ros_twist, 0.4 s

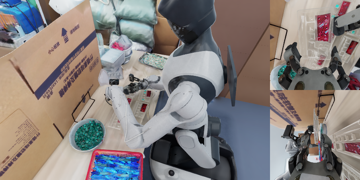R 417 -95 131, 82 58 -4, -4 -2 -100, 33. L 448 -14 126, 25 -52 -82, -94 -34 -7, 107. Camera 75 693 1027, 21 -66 -72, -95 -30 -1

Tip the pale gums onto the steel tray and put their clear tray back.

right_twist: {linear: {x: 0.000, y: -0.224, z: 0.060}, angular: {x: -0.04, y: 0.04, z: -0.06}}
right_gripper: {position: 0.034}
left_twist: {linear: {x: -0.076, y: 0.072, z: -0.029}, angular: {x: 0.01, y: 0.00, z: -0.16}}
left_gripper: {position: 0.104}
